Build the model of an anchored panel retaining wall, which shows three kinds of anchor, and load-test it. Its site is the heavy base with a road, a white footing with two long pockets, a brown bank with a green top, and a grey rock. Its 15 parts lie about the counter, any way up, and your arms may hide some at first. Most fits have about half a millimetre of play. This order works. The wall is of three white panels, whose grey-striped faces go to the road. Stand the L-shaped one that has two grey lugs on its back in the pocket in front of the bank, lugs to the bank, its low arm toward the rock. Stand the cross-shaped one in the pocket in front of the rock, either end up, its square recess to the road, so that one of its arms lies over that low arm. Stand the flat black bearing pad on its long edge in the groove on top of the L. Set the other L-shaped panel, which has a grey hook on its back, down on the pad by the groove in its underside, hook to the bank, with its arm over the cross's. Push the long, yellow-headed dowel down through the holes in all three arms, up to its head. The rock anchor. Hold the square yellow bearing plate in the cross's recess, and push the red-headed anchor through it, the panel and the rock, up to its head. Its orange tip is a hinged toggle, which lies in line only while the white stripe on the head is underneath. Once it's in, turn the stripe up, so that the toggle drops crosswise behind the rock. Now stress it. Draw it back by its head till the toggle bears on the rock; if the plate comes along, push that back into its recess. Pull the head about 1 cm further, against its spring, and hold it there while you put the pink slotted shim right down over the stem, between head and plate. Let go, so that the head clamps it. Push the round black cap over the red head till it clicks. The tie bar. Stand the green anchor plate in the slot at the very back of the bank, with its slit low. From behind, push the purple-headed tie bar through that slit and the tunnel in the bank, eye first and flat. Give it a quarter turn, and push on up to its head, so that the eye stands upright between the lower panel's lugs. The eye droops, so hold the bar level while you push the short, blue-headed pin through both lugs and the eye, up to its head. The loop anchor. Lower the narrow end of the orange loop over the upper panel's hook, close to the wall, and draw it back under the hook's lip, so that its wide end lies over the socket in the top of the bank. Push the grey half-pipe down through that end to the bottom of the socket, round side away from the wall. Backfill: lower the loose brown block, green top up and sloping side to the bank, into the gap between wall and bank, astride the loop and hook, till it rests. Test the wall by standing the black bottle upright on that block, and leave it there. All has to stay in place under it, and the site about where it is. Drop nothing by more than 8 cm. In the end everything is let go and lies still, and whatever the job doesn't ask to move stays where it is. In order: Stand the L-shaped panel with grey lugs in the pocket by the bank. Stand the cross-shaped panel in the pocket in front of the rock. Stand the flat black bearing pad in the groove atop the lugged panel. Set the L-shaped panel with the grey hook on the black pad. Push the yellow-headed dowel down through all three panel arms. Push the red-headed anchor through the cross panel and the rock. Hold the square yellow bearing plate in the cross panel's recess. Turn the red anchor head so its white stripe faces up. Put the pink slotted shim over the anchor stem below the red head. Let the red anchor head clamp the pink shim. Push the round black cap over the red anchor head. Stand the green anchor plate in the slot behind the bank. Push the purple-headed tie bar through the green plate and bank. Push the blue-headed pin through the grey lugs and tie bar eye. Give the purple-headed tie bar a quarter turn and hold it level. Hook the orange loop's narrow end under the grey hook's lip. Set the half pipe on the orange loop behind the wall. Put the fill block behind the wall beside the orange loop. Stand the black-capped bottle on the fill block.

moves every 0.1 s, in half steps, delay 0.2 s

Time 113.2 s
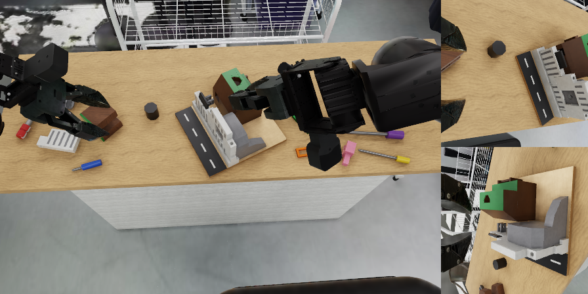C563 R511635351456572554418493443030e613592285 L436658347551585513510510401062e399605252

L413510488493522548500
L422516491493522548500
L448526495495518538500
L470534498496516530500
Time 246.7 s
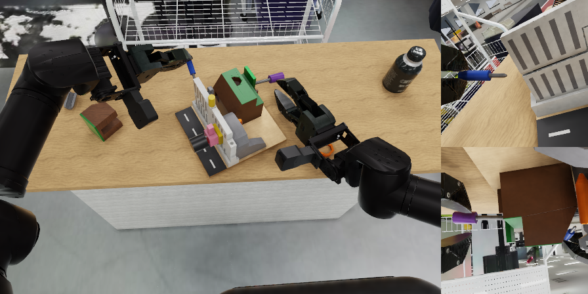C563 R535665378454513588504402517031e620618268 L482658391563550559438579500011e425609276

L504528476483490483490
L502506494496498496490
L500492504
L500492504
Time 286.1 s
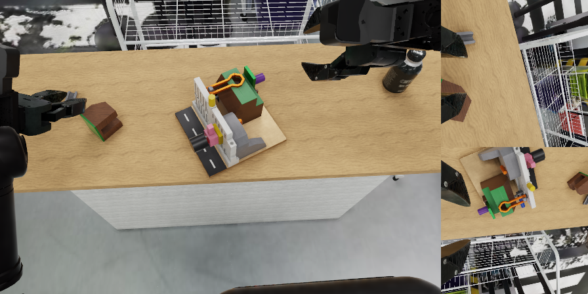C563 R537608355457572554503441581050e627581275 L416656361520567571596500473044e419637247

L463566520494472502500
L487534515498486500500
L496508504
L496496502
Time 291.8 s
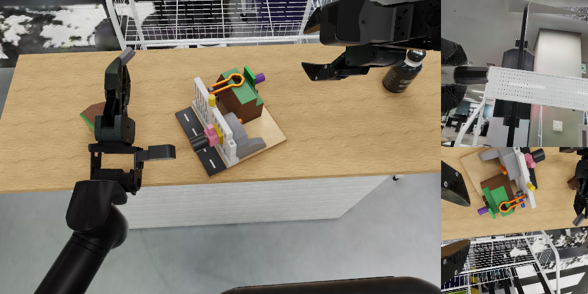C563 R537608355457572554503441581050e627581275 L449636373505462592508592537023e424646232

L566480504526526556490
L564482504524526556490
L566482504524526556490
L566484504522526558490
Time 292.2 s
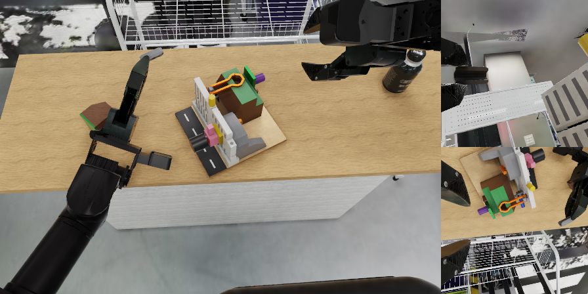C563 R537608355457572554503441581050e627581275 L464634373539453579481580556023e419640241

L566486504520526557490
L562486504518526557490
L562488502514524557490
L562488502514524559490
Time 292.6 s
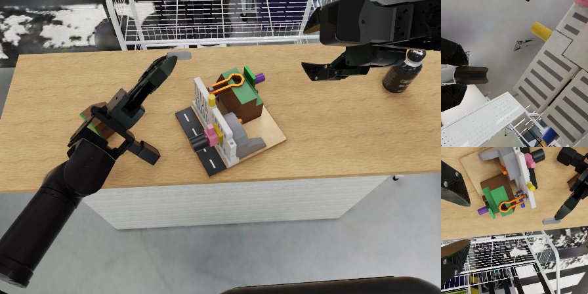C563 R537608355457572554503441581050e627581275 L478633373571466562464559572023e416631251

L564490500510524559490
L562488502508522559490
L560492502506520561490
L560494502504518560490
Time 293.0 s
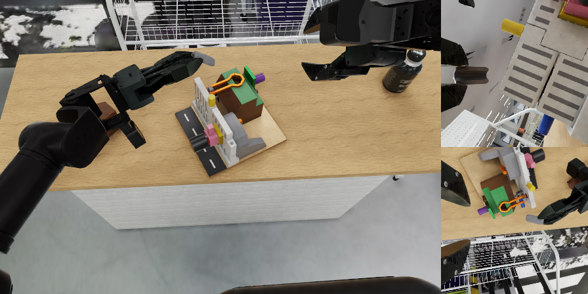C563 R537608355457572554503441581050e627581275 L491634373588497547457537583023e413619261

L558496500502514560490
L556500500502512560490
L550508499500510560490
L542514501498506558490
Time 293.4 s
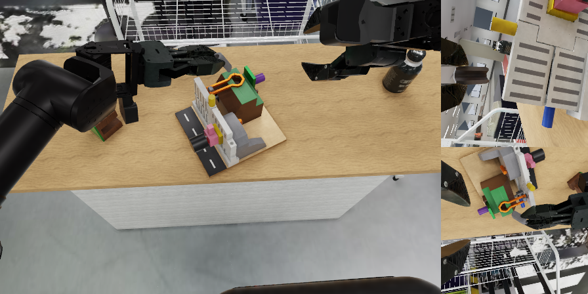C563 R537608355457572554503441581050e627581275 L503636373585537537455516588023e416605271

L526518502497504548490
L512520503497500538490
L498514504499498522490
L498498504502500506490
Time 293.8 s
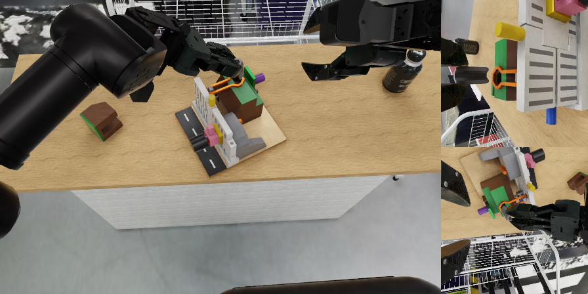C563 R537608355457572554503441581050e627581275 L511641372567566532455502590023e426593281

L492494505
L494494504
L496496504
L496496504
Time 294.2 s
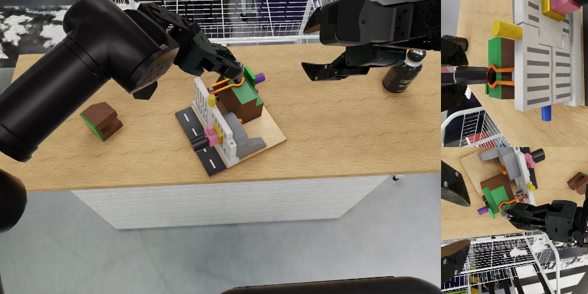C563 R537608355457572554503441581050e627581275 L511642373563570532455500589023e428591282

L496496502
L496496502
hold
hold
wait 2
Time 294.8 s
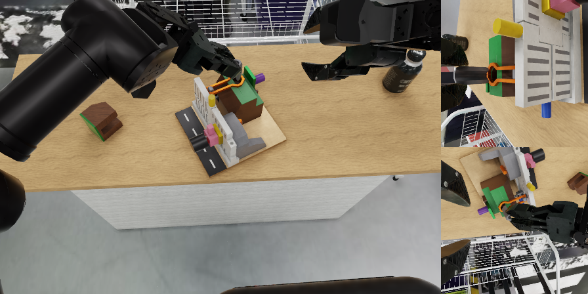C563 R537608355457572554503441581050e627581275 L511641373563570533455499589023e428591282

L500506500
L500512498498500502490
L500512498
L500512498
L500510500
L500510500
L500510500
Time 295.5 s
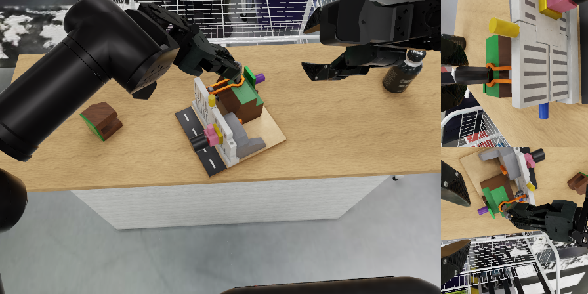C563 R537608355457572554503441581050e627581275 L511643373563571532455499589023e429591283

L500510500
L500512500
L500512500
L500512500
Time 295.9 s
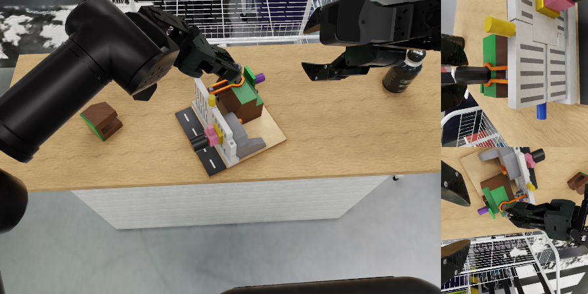C563 R537608355457572554503441581050e627581275 L511644373563571532455499589023e429591283

L500514500
L502518500
L502518498
L500516498
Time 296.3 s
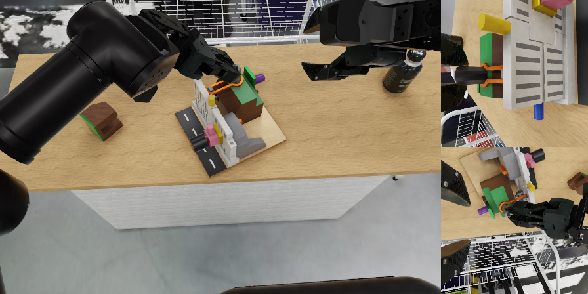C563 R537608355457572554503441581050e627581275 L511646373563571532455499589023e429592282

L498512500
L498512500
L498512500
L498510500
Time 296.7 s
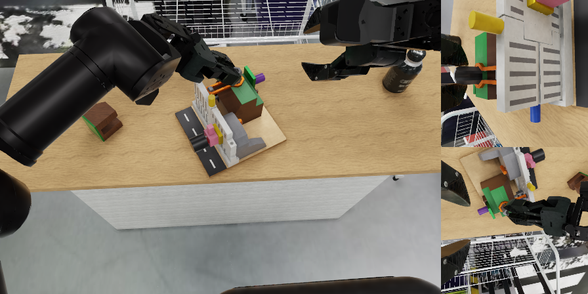C563 R537608355457572554503441581050e627581275 L511648373563571532455499589023e429593282

L498506500
L498506500
L498506500
L498504500
L498504498
L500504498
L500504500
L500504500500498500520
L498504500500498500520
L498504498500500500517
